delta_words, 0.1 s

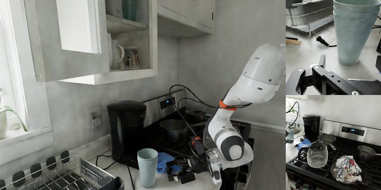R 94 463 628, -96 29 6, 6 -1 100, 87. Camera 538, 0 19 98, 100 2 0

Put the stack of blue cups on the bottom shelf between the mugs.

R left 5 up 2 away 9 cw 3 tipleft 5
